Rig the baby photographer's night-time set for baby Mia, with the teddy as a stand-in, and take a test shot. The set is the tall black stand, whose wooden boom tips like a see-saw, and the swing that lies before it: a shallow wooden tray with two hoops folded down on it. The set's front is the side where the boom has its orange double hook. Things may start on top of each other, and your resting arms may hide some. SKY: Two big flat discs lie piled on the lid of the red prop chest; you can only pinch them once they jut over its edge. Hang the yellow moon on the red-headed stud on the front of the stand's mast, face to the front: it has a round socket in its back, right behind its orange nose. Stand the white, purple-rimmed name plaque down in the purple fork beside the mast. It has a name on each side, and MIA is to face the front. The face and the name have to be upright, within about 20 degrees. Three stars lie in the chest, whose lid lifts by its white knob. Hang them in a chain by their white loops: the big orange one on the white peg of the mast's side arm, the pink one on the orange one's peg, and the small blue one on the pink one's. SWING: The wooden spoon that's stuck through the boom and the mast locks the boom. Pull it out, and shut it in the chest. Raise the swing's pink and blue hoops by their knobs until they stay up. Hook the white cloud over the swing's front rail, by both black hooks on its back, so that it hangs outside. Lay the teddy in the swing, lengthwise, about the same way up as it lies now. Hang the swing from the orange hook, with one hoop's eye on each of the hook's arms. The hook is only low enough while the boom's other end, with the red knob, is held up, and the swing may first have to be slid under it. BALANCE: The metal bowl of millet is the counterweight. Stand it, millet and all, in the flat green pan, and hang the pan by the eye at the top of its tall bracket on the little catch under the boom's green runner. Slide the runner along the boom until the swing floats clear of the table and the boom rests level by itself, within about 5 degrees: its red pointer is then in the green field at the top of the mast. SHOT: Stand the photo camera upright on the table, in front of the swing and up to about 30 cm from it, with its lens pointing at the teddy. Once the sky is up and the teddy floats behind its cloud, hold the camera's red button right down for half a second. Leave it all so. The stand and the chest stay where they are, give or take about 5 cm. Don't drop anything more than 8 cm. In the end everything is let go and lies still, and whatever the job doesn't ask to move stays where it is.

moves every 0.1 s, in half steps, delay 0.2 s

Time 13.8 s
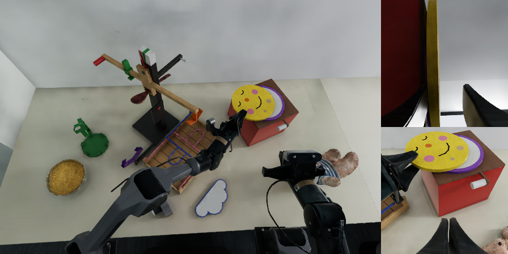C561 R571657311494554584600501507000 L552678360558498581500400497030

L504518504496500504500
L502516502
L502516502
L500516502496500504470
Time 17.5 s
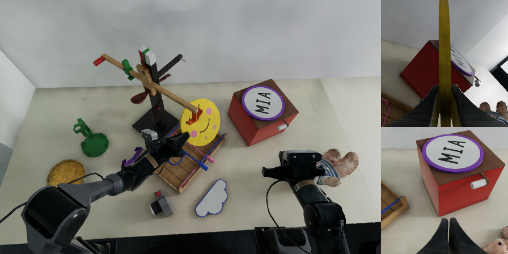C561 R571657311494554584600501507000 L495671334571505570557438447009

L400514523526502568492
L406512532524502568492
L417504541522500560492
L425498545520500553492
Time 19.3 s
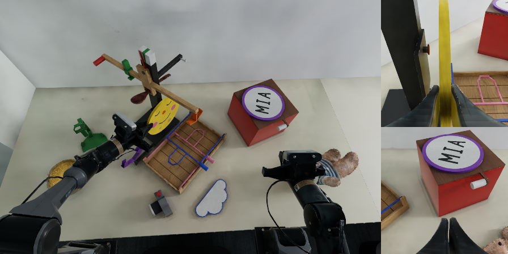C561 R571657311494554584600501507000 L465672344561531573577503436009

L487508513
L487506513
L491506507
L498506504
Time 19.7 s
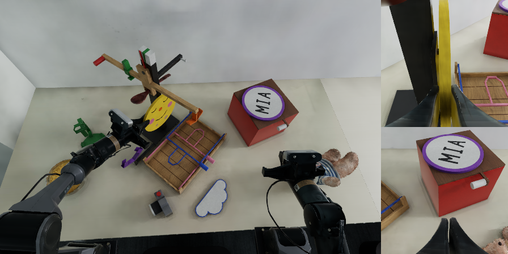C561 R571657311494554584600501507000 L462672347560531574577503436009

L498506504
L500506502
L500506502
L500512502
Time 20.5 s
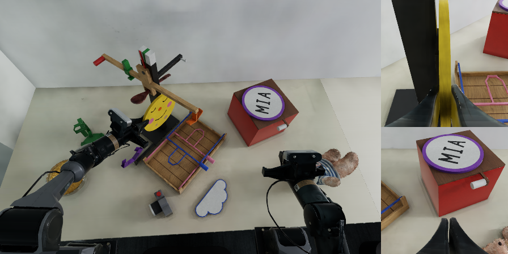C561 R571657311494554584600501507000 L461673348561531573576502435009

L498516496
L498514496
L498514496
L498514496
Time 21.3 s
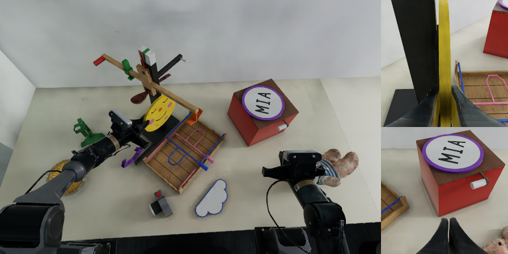C561 R571657311494554584600501507000 L461675348561530573576502435009

hold
hold
hold
R512504531490502497500 L500500500502500500516
R524506564482506495500 L500500500502500500516
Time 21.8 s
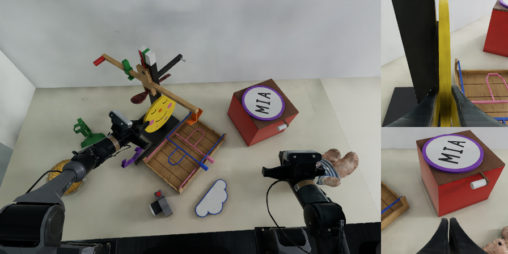C561 R571657311494554584600501507000 L461676348561530573576502435009

R536508595476506492500 L500500500500500500512
R543506613476504492500
R550506622478500493500 L484490477
R550508622480498497500 L467482456
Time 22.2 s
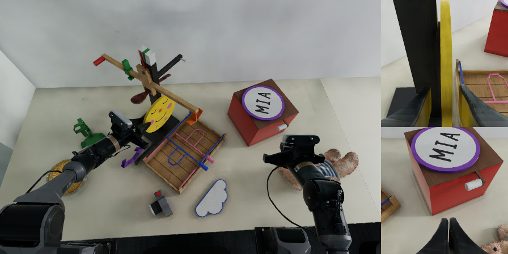C561 R575658321498564577600500503000 L461676348561530573577502436024

R550512622482494499500 L450474437502488502500
R550516618484494499500 L447468428504476504500
R551522614486490499500 L439472428501458508500
R549526611486490501500 L426476431499442510500
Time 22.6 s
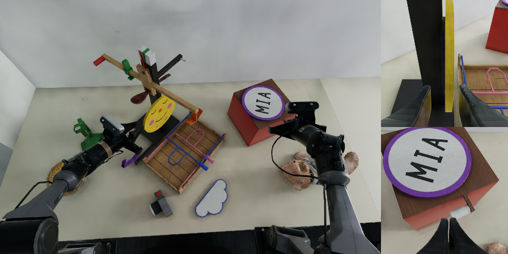C561 R584661343498574568600498504000 L455673341557531576579503439024

R547534609488488503500 L419480428493438510500
R545540607490488503500 L417482424489440507500
R540546595492488503500 L415482420486448503500
R534550584494488504500 L417482416482454503500
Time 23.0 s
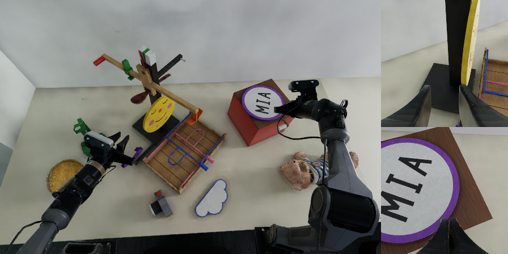C561 R593666364494579561600500509000 L444668329531533589593507465024

R527548570496488504500 L418480410476460498500
R524542562498490504500 L420480404472464496500
R514524537498494504500 L436476406472472494500
R503506516 L446472412476476492500
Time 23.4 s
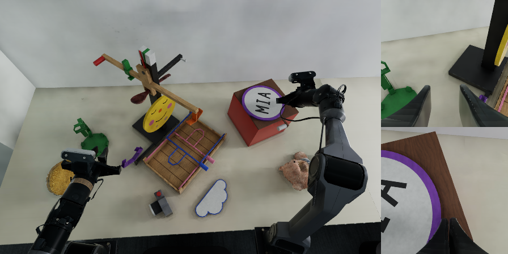C561 R599676378489581557599503515000 L431665315504542590600507493024

R498494502 L470478444486486497500
R496490500 L492484471494496500500
R498492500 L501488492
R498492500 L500486498
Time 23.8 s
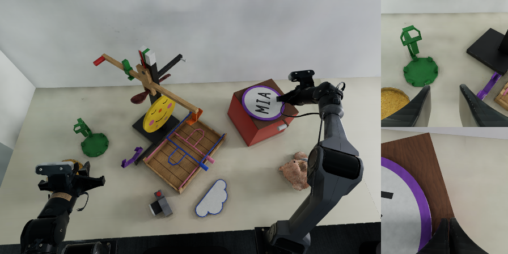C561 R601679382487582556598504517000 L423661303493553585600503506024

R498494498 L500484500
R498494498 L500484500
R500496498 L500488500
R500496498 L500494500
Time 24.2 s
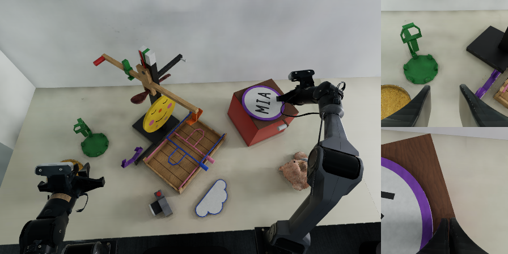C561 R600679382486582556598505517000 L423661302493553584600503506024

R500496498
hold
hold
hold
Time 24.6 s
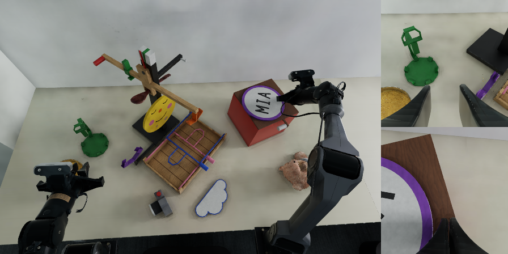C561 R601678382487582556598504517000 L423660302493553585600503506024

hold
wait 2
R502516496
R506530494
R506524496
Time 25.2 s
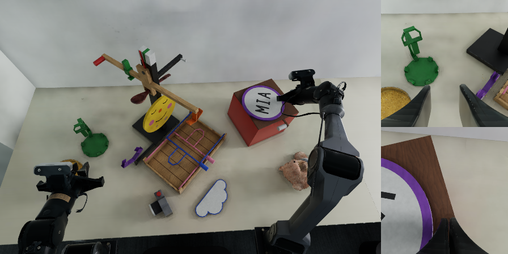C561 R600678381486582556598504517000 L423660302493553585600503506024

R508512503
R506502504
R504500506
R494502504
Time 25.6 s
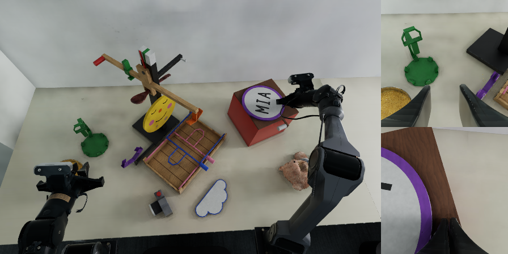C561 R601681380486582555598505518000 L423660302493553585600503506024

R486502503
R476502502
R470500502
R460500499
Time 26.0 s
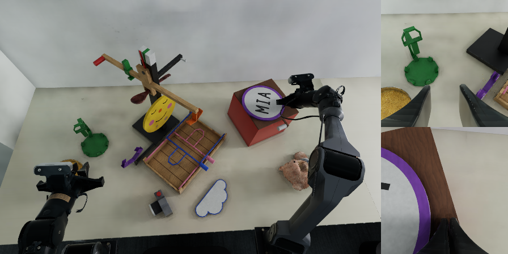C561 R601681380486582556598505517000 L423660302493553585600503506024

R454500499
R454500499
R458500499
R466500500
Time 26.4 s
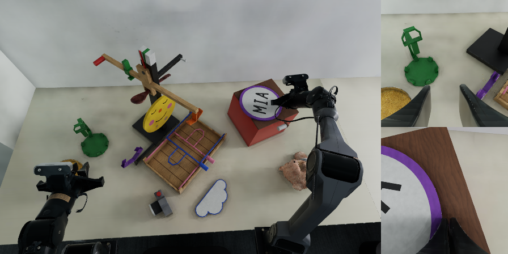C561 R595681380486582556598505517000 L423660302493553585600503506024

R478500501
R482500501
R482500501
R480500501
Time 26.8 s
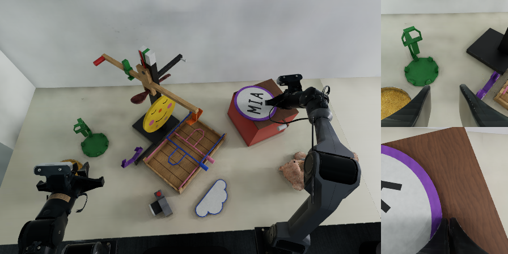C561 R590681379486582556598505517000 L423660302493553585600503506024

R478500501
R476500500
R482500501
R488500501
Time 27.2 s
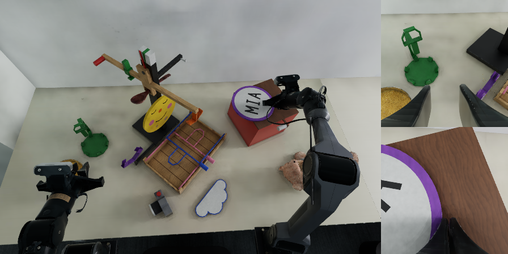C561 R588681379486582556598505517000 L423660302493553585600503506024

R492500501
R494500502
R496500502
hold
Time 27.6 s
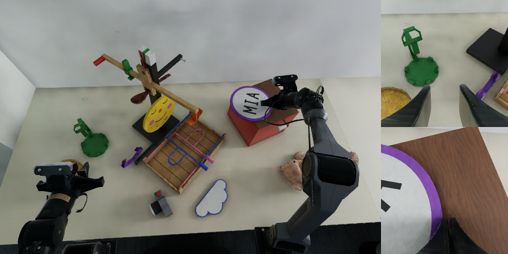C561 R586681379487582556598505517000 L423660302493553585600503506024

hold
hold
hold
R510482503 L523504516506516506516
R518464503502498500500 L544510531511530515516
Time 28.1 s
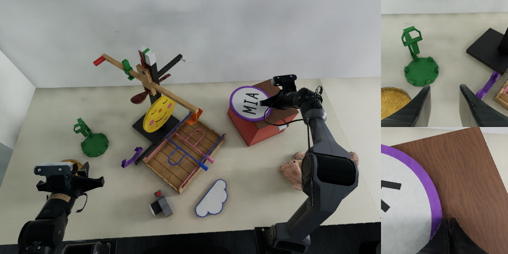C561 R586681379487582556598504517000 L423660302493553585600503506024

R516442493 L567516547516546523508
R515426483502502500500 L578526555518554529500
R503426450504506498500 L588528558520556533500
R493432419506510496500 L594526558524556536500
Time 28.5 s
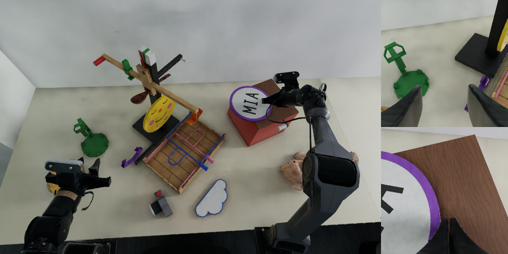C561 R586676379486581557598504518000 L429660307504546588599511489040

R485450397508512497500 L601526555526554534500
R477464390508510497500 L603526553528554536500
R473472390510510497500 L607528549530554538500
R471476390512510497500 L611528547532554538500
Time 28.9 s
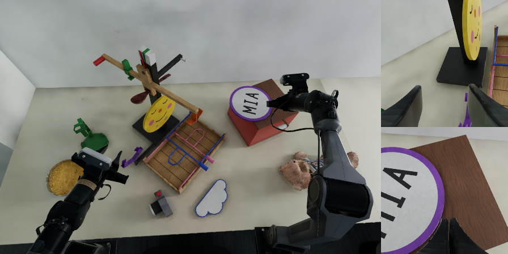C561 R585665365491579561599502513000 L443665317524538589587532463040

R473480390516508499500 L613530546536552538500
R473482390518508499500 L615530544538550537500
R471484390520506501500 L617524546542548533500
R471486390522506501500 L619518548542546531500
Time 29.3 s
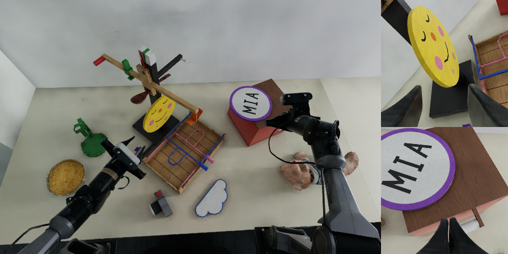C561 R580661345495574567600499508000 L459671326543532585563556447040

R473488390524502502500 L619516550544546529500
R475488390526502504500 L619518550544544527500
R479490400526500504500 L613518546543540523500
R480492408524498506500 L607518541541536519500
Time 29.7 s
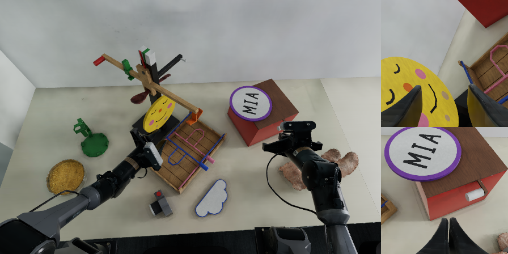C561 R574658325496565576600499506000 L477676335559523577537577449040

R490498443514498503500 L594514536535530514500
R496504474 L584512532531528512500
R498506494 L574510527527524510500
R500506498 L569508523524520508500
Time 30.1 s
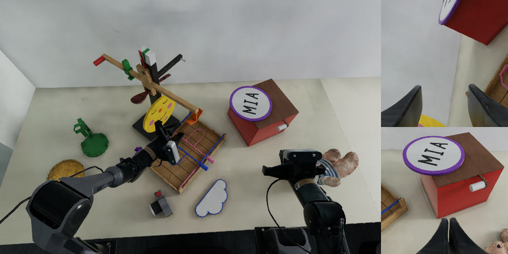C561 R571656311494553585600501507000 L492679345571515569519590462040

R502504498 L567508520520518507500
R502504498 L565508522518518507500
R502504500 L563508522518516505500
L563508522516516505500
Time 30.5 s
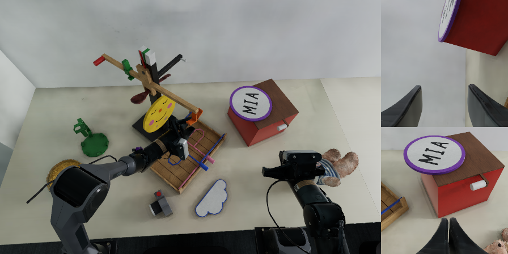C561 R571657311494553585600501507000 L502681351577510563511596473040

L563508522516514505500
L563508522516514505500
L563510522514514505500
L561512524512512507500
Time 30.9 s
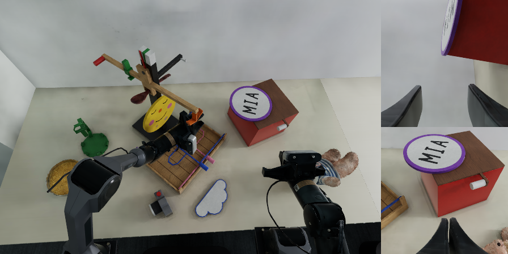C561 R571657311494553584600500507000 L511681357581505559507598482040

L559514524510512507500
L559514524510512507500
L557516522510510505500
L553516522508510505500
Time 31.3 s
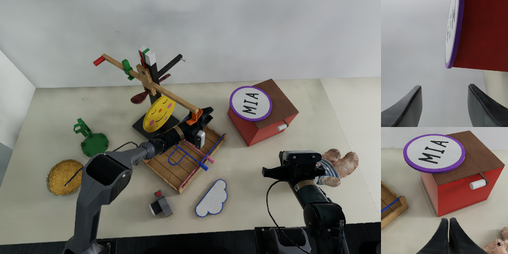C561 R571657311494553584600500507000 L520681364584502554503599490040

L553516522508510503500
L553516522508510503500
L555516522508508503500
L557516524508508503500
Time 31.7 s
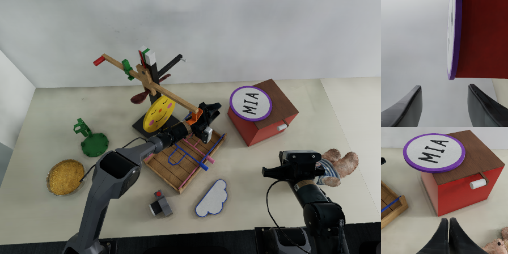C561 R571657311494554584600500507000 L528682369586500550501600498040

L541514513502506502500
L524514500
L513514493496504502500
L511510493
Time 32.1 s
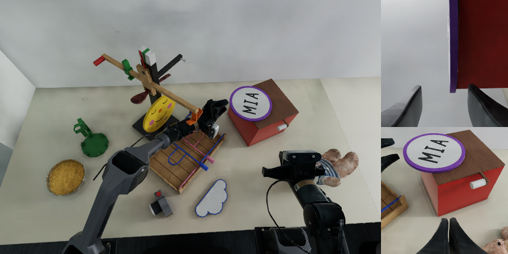C561 R571657311494554584600500507000 L534683374588498548500600504040

L509510493
L509510493
L506508494
L506506494
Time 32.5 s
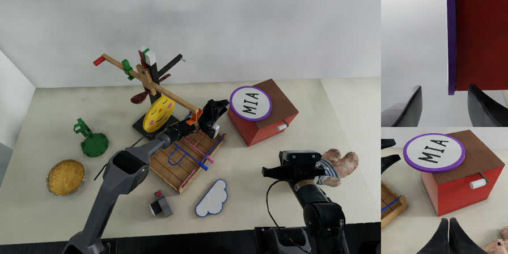C561 R571657311494554584600500507000 L535684374588498547500600504040

L502504498
hold
hold
hold
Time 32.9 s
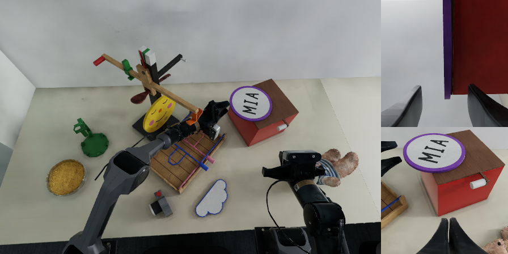C561 R571657311494554584600500507000 L536685373589499546500600502040

L514500507
L525502512
L531502514
L524502508
L520502507
L516500507
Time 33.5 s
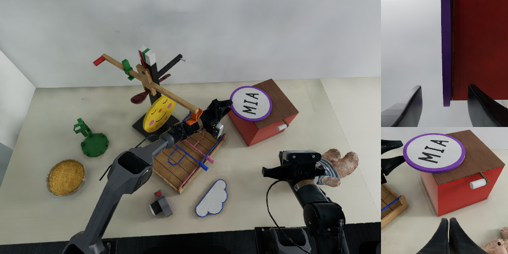C561 R571657311494554584600500507000 L539685375589499546500600502040

L515498509
L516498507
L516498507
L515498509
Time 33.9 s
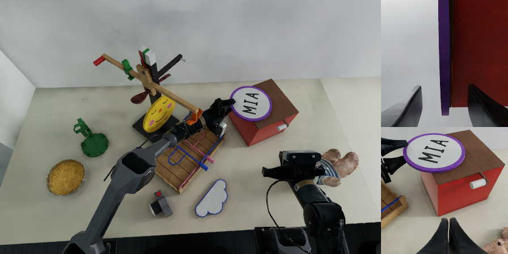C561 R571657311494554584600500507000 L542685376589499546500600502040

L514498507
L508500503
hold
hold
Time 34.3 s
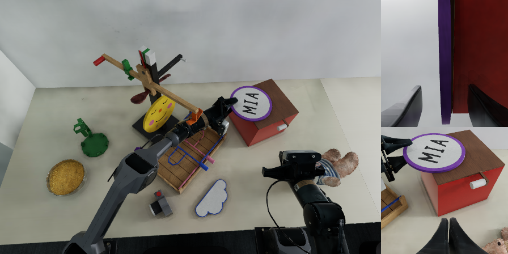C561 R571657311494554584600500507000 L544685378589499546500600502040

hold
L500498500498502500460
L500498500498502500460
L500498500500500500476
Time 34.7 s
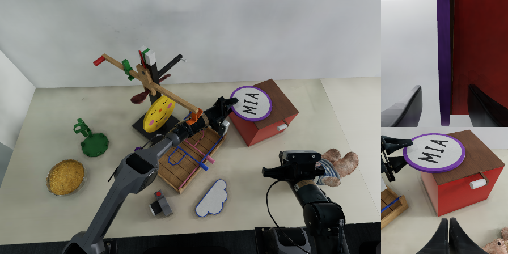C561 R571657311494554584600500507000 L544686378589499546500600502032

L498498502500500500494
L498500502500500500494
L498500502500500500494
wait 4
L494490498498500498494
L491482491
L487474485496500496494
L485468483496500494494
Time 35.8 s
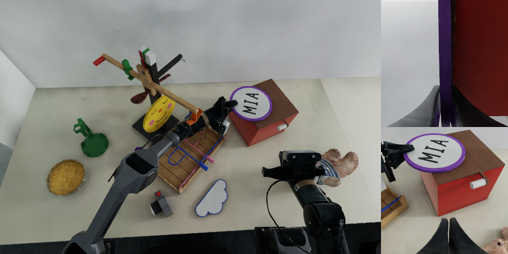C561 R571657311494554584600500507000 L545685377589500545499600501007

L489464479493500491494
L492460473491500489494
L498458466487502485494
L505458458483502481494
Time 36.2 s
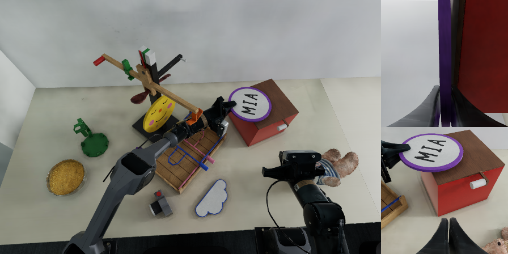C561 R571657311494554584600500507000 L542683375589501546500600497007

L511458453481504479494
L511460451481504479494
L511460451479504479494
L511462451480504477494
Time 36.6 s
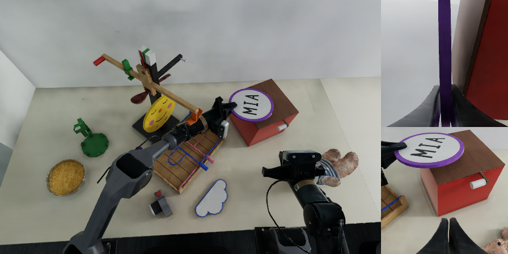C561 R571657311494554584600500507000 L543679370589500547507599488007

L511462451478504476494
L511462451478504476494
L509462451478502476494
L507460450478502476494
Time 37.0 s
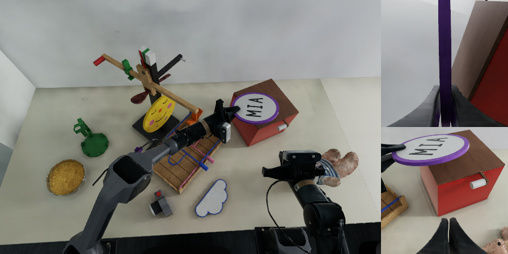C561 R571657311494554584600500507000 L544676363589497546516596475007

L507460450477502478494
L505462450477502478494
L505462450475502478494
L503462450476502476494
